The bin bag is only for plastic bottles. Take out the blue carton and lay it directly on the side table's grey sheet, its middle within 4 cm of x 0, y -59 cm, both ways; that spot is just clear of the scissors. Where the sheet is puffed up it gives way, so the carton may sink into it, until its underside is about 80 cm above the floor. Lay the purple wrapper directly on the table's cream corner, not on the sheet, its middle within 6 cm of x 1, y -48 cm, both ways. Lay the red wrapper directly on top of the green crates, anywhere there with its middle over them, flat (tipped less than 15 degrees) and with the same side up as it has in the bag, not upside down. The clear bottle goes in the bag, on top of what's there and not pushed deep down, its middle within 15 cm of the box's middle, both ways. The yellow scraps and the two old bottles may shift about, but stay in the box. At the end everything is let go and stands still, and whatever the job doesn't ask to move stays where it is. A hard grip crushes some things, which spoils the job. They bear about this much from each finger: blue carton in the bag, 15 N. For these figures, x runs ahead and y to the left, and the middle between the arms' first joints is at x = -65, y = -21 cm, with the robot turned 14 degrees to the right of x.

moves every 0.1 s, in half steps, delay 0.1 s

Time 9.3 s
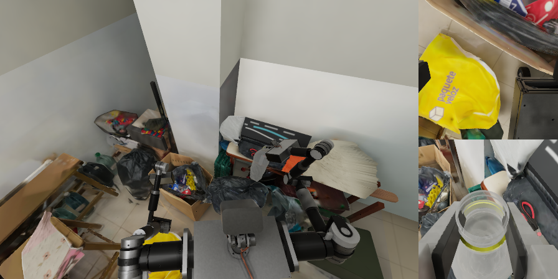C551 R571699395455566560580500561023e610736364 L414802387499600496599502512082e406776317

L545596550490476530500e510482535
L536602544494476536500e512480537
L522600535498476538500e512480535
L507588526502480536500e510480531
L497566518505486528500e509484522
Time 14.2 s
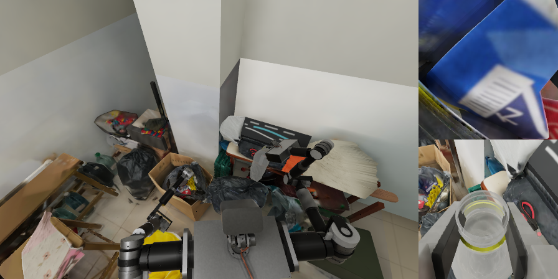C551 R571699395455566560580500561023e610736364 L416844398463593490585537537075e407771325

L510494507
L517490513
L521486515
L521486515
L521488515
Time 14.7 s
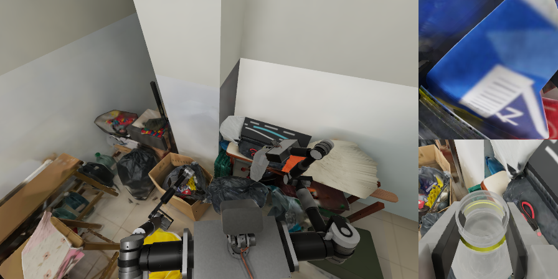C551 R571699395455566560580500561023e610736364 L418842400463593490585537537075e409770327

L521486515
L519488515
L512482509
L508474502
L506472502
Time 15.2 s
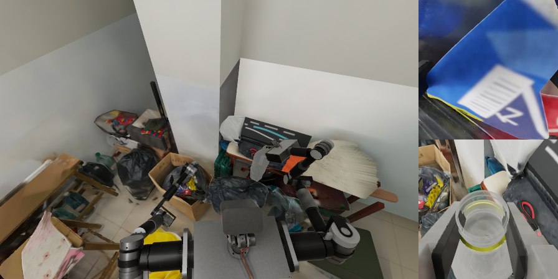C551 R571699395455566560580500561023e610736364 L422839403463592490585538537075e413768330

L506472502
L506472500
L504472502
L504472502
L506470502
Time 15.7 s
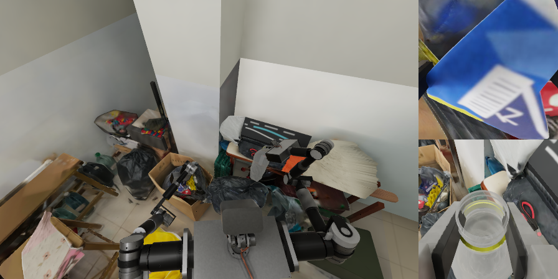C551 R571699395455566560580500561023e610736364 L424831403463592490585538537075e413767331

L504482500
L502494502
hold
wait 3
L529488526506506494500e505490510
L601452589521520479500e520466539
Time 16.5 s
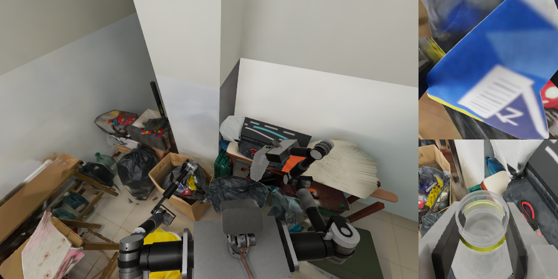C551 R571699395455566560580500561023e610736364 L426828405465593492586536537075e414764335

L688398652538536462500e538434568
L749342675549546452500e550408583
L655392602532528472500e531442550
L650382578529528476500e530440544
L690356580534536468500e535426550
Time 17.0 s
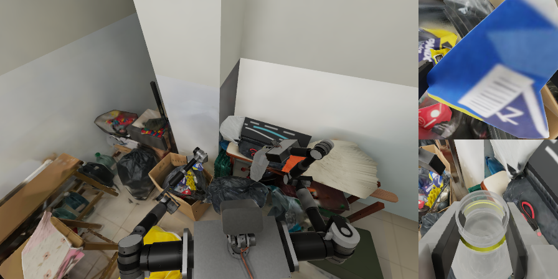C551 R571699395455566560580500561023e610736364 L470802436496596526599500515075e422751347

L653368558527528475500e532436540
L557444519510510493500e513472515
L510490503
hold
hold
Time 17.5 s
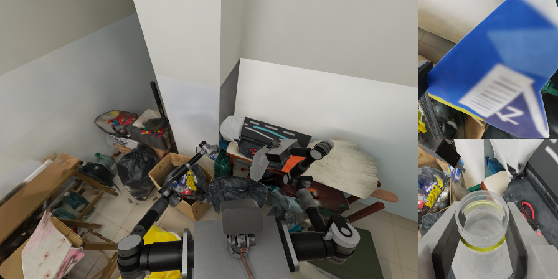C551 R571699395455566560580500561023e610736364 L494783445514591540599485499075e427740353

hold
L516494505502504496500e502496502
L557478517511512491500e510486507
L609456526519520483500e521474511
L649432526525526477500e531464516
L667416521527528473500e535458518
L666410513528530471500e535456516
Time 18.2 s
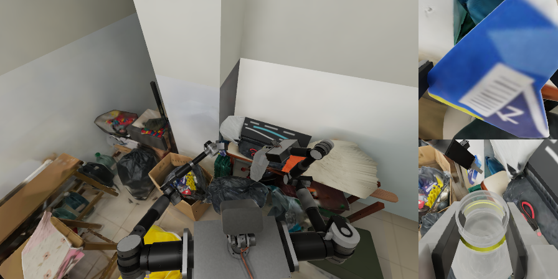C551 R571699395455566560580500561023e610736364 L519772451534580549594472480075e431736355

L646412504525526475500e531460514
L614426496521520481500e526466509
L570454496513512489500e516480505
L524484497504504496500e506492502
L504498500
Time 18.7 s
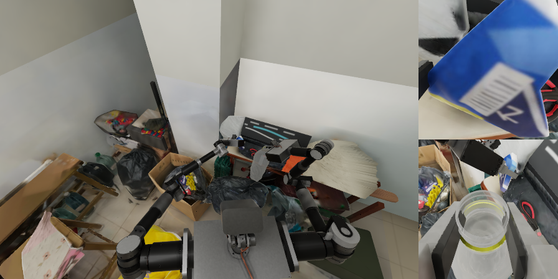C551 R571699395455566560580500561023e610736364 L549755451556563553582462458075e438728358

hold
hold
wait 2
L504508504
L510520509
L511524511
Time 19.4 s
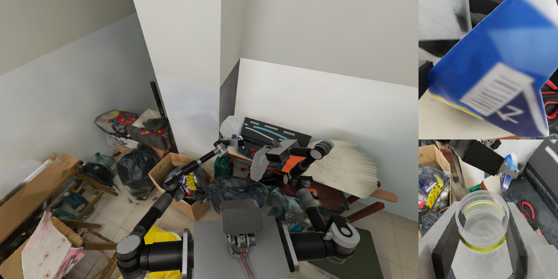C551 R571699395455566560580500561023e610736364 L550756453556563554582462458075e439728358

L511524511e527514489
L511524511e529514487
L516524509
L513524511
L511522511
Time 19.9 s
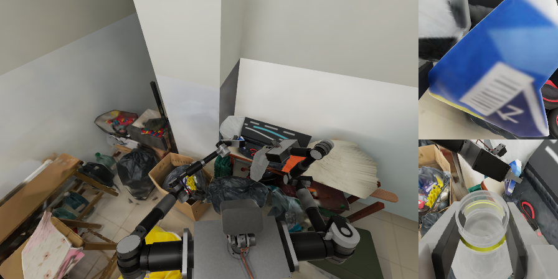C551 R571699395455566560580500561023e610736364 L553762455556563553582462458075e444729356

L508514506
L504504500500500500514
L500502500500500500507
hold
hold
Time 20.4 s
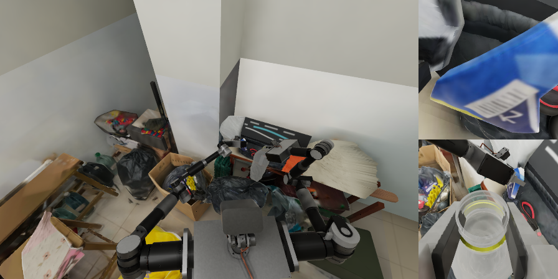C551 R571699395455566560580500561023e610736364 L555763456557563553582461458081e447728356

hold
hold
L494490496
L491482489
L487478489
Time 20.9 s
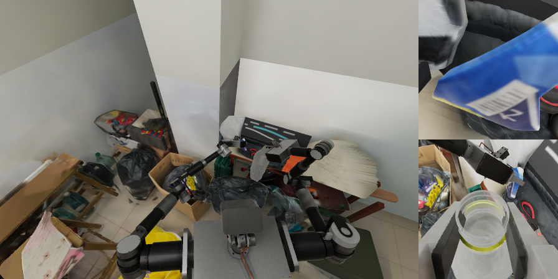C551 R571699395455566560580500561023e610736364 L553762455556563553582462458081e445728356

L489476489
L487476489
L487476487
L489476487
L490482491
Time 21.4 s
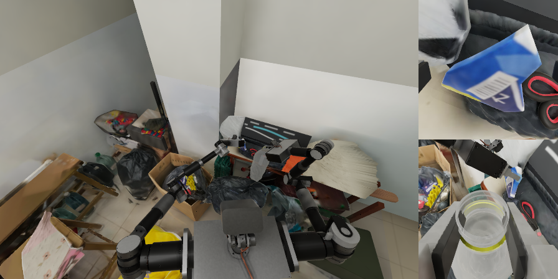C551 R571699395455566560580500561023e610736364 L550757452556563553582462458081e441729357

L494490496
L498496498
hold
hold
hold
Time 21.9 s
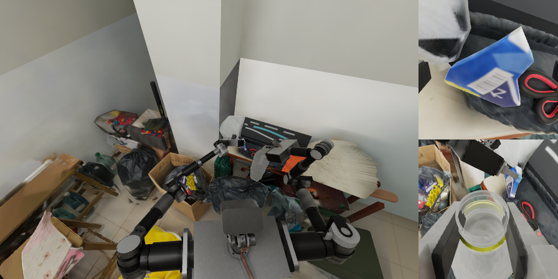C551 R571699395455566560580500561023e610736364 L549755451556563553582462458081e439730357

L502500500500500500495
L500500500500500500495
L500500500500500500492
L500500500500500500492
L500500500500500500492
L500500500500500500492
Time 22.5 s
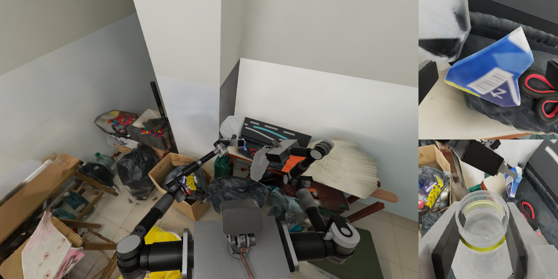C551 R571699395455566560580500561023e610736364 L549755451556563553582462458070e439730357

L500500500500500500492
L500500500500500500492
L500500500500500500492
L500500500500500500492
L500500500500500500492
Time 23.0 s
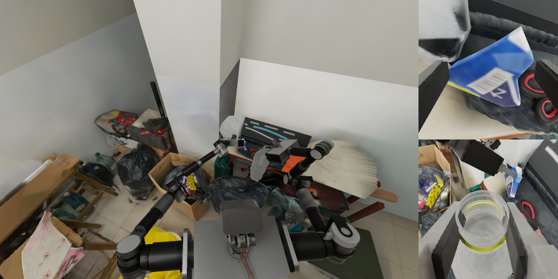C551 R571699395455566560580500561023e610736364 L549755451556563553582462458055e439730357

L500500500500500500492
L500500500500500500492
L500500500500500500492
L500500500500500500492
L500500500500500500492
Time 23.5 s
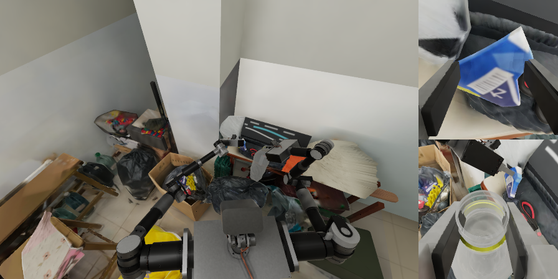C551 R571699395455566560580500561023e610736364 L549755451556563553582462458040e439730357

L500500500500500500492
L500500500500500500492
L500500500500500500492
L500500500500500500492
L500500500500500500492
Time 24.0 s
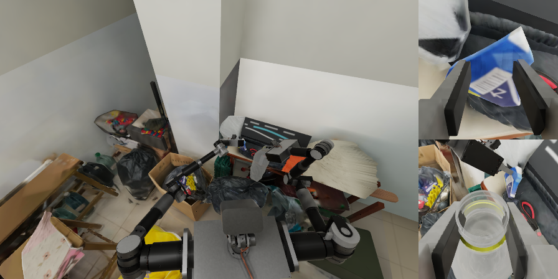C551 R571699395455566560580500561023e610736364 L549755451556563553582462458026e439730357

L500500500500500500492
L500500500500500500492
L500500500500500500492
L500500500500500500493
L500500500500500500494
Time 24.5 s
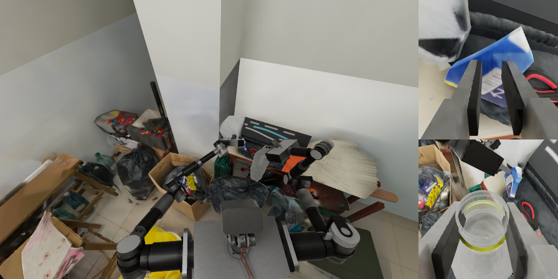C551 R571699395455566560580500561023e610736364 L549755451556563553582462458011e439730357

L500500500500500500495
L500500500500500500495
hold
hold
hold
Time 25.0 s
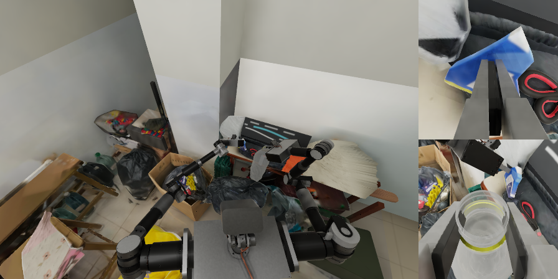C551 R571699395455566560580500561023e610736364 L549755451556563553582462458000e440730357

hold
L510506499500500500506
L518516495
L516512495
L516506505
L519502515
L521502515
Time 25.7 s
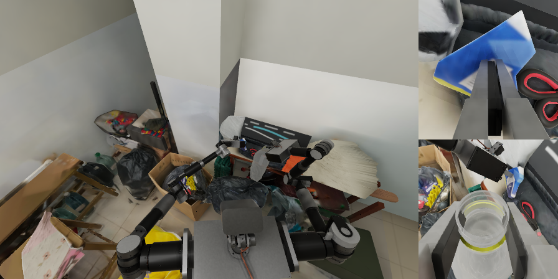C551 R571699395455566560580500561023e610736364 L553758452556563553583462458000e443729356

L521500513
L512500509
L498494500500500500540
L488492493500500500540
L486492491500500500540
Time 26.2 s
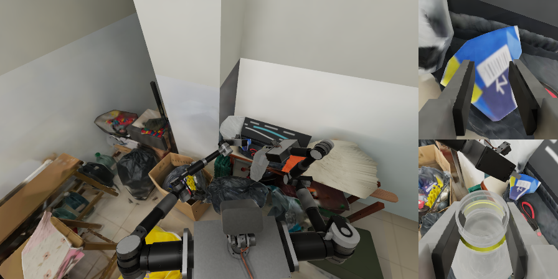C551 R571699395455566560580500561023e610736364 L555757454556563553582462458031e446726356

L486494493500500500540
L488494493500500500526
L490496493500500500507
L490496495
L490496495
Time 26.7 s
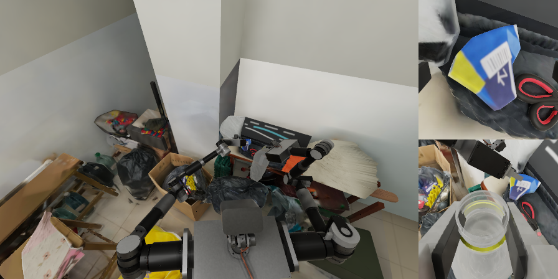C551 R571699395455566560580500561023e610736364 L552755452556563553582462458081e442728357

L492496496
L494498496
L494498496
L494498498
L494498498
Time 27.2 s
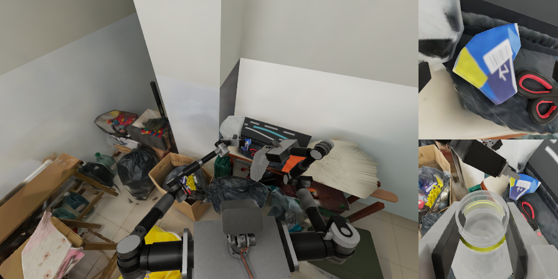C551 R571699395455566560580500561023e610736364 L551754451556563553582462458081e440729357

L496498498
L496498498
L496498498
L496500498e498510496
L496500498e498510496
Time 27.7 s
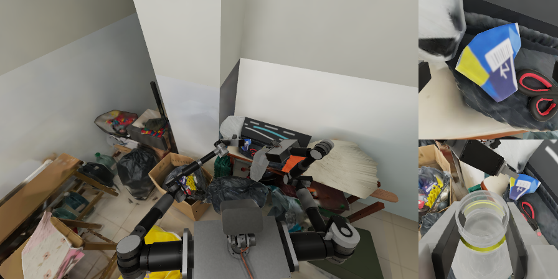C551 R571699395455566560580500561023e610736364 L549754450556563553582462458081e439729357

L496498498
L496498498
L496498498
L496498498
L496498498
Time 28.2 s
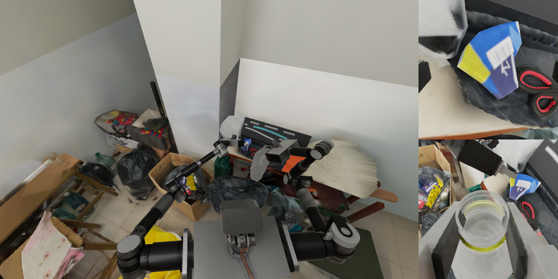C551 R571699395455566560580500561023e610736364 L549753449556563553582462458081e439731356

L496500498
hold
hold
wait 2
L488512499500502502500e492504500
L454544500497504514500e476514499
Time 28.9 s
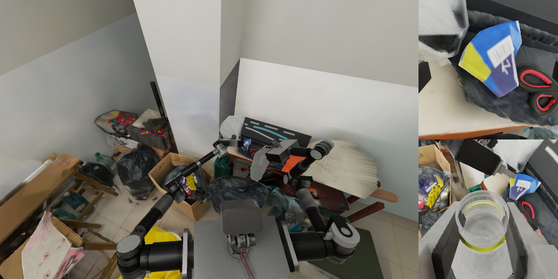C551 R571699395455566560580500561023e610736364 L548753449556563553582462458081e437732356

L408584495493508526500e458522496
L371612485490512536500e438532493
L339632473486516543500e425538488
L322640457482520545500e417538484
L313636440480524543500e409538479
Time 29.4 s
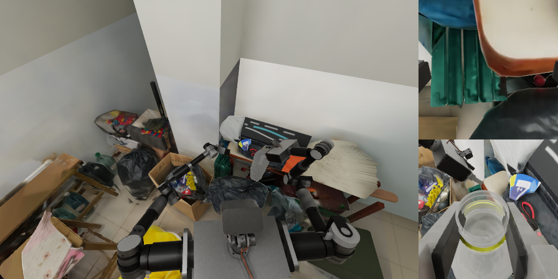C551 R571699395455566560580500561023e610736364 L512783443537585538585487449081e422739354

L316622428476528541500e411534475
L330602425476528537500e421528476
L356578428478524529500e431522476
L389556440481520521500e447516479
L434530464489512511500e469510486
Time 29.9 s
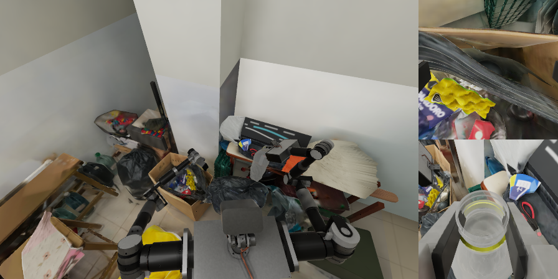C551 R571699395455566560580500561023e610736364 L474807426516598515573499432081e404745349

L477510487496504504500e486504493
L496502498
hold
hold
hold
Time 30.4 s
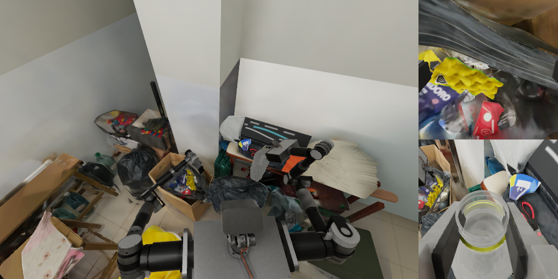C551 R571699395455566560580500561023e610736364 L468809422513599511571498429081e400747347

L481522487496504502500e490508491
L430572454487514511500e471524476
L378622417475524519500e454538458
L354642390467530520500e447544447
L362624389469528516500e449538447
L406580421479518511500e464526462
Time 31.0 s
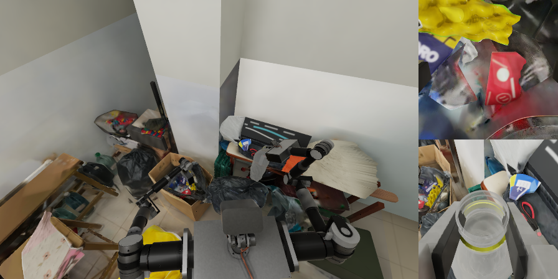C551 R571699395455566560580500561023e610736364 L444833404501600491556492417081e392753340

L462532466492506504500e485510485
L494506494
hold
hold
hold
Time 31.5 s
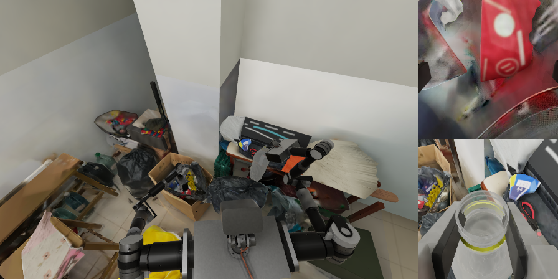C551 R571699395455566560580500561023e610736364 L435840397497599484552488415081e388756335

L500500500500500500495
L500500500500500500495
L500500500500500500494
L500500500500500500494
L500500500500500500494
L500500500500500500494
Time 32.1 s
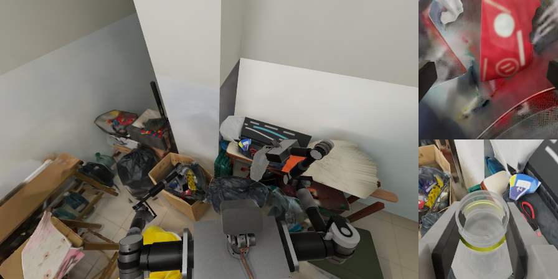C551 R571699395455566560580500561023e610736364 L435840397497599484552488415072e388756335

L500500500500500500494
L500500500500500500494
L500500500500500500494
L500500500500500500494
L500500498500500500494
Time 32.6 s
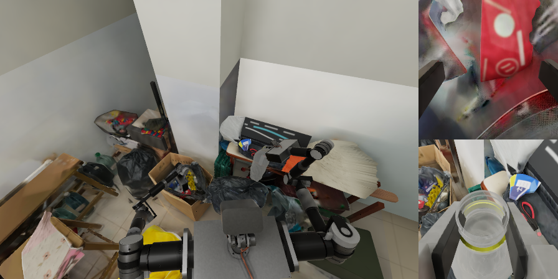C551 R571699395455566560580500561023e610736364 L435840397497599484552488415061e388756335

L500500500500500500494
L500500500500500500494
L500500500500500500494
L500500500500500500494
L500500500500500500494
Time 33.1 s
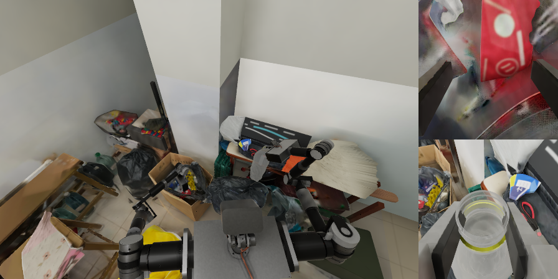C551 R571699395455566560580500561023e610736364 L435840397497599484552488415051e388756335

L500500500500500500494
L500500500500500500494
L500500500500500500494
L500500500500500500494
L500500500500500500494
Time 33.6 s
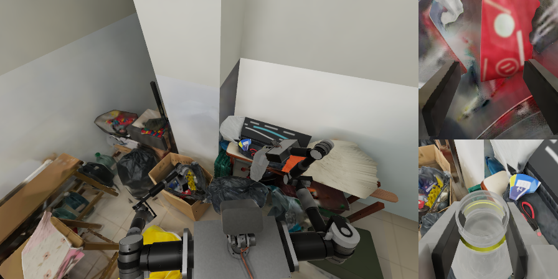C551 R571699395455566560580500561023e610736364 L435840397497599484552488415040e388756335

L500500500500500500494
L500500500500500502494
L500500500500500500494
L500500500500500500494
L500500500500500500494
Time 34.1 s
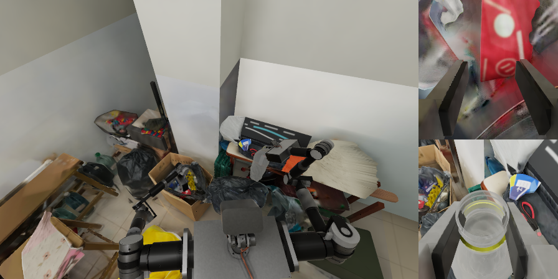C551 R571699395455566560580500561023e610736364 L435840397497599484552488415029e388756335

L500500500500500500494
L500500500500500500494
L500500500500500500494
L500500500500500500494
L500500500500500500494
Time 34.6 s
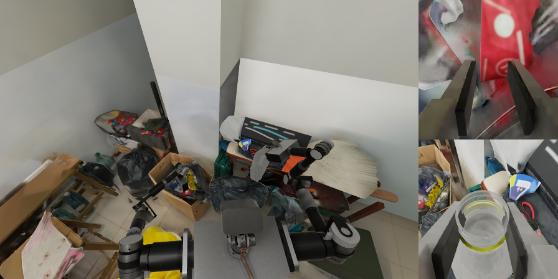C551 R571699395455566560580500561024e610736364 L435840397497599484552488415019e388756335

L500500500500500500494
L500500500500500500494
L500500500500500500495
L500500500500500500495
L500500500500500500495
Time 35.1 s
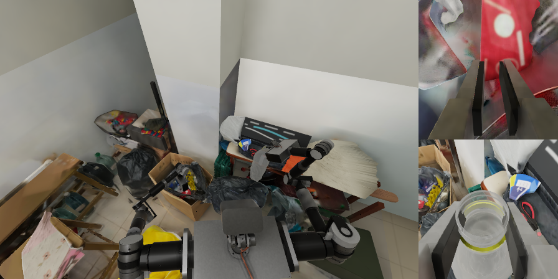C551 R571699395455566560580500561024e610736364 L435840397497599484552488415006e388756335

L500500500500500500495
hold
hold
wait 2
L502510492500500500507
L503518484
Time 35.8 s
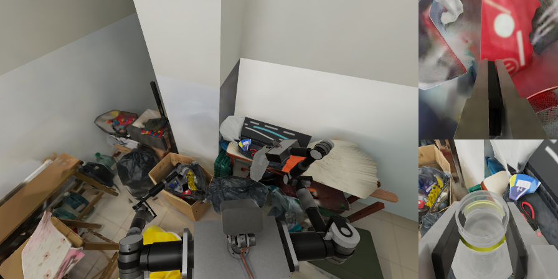C551 R571699395455566560580500561024e610736364 L435841397497599484552488415000e388757335

L501522480
L503522480e509526478
L503522480e511530475
L507524478
L505518482
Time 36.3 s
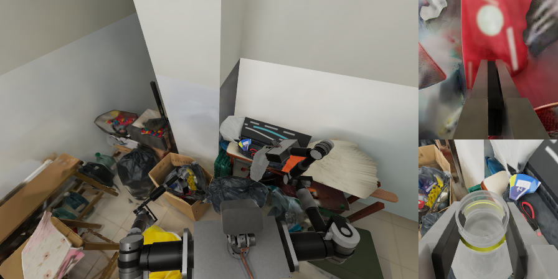C551 R571699395455566560580500561024e610736364 L436846392497599484552488415000e389761331

L500520492
L500524498
L493514510
L489506521e518500507
L489508525e519498511
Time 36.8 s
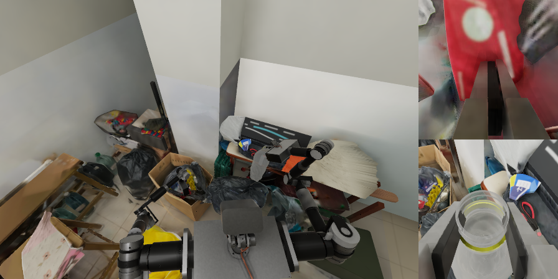C551 R571699395455566560580500561024e610736364 L437848391498599484549487414000e390762330

L500500500500500500500
L500500500500500500500
L504502502
hold
hold
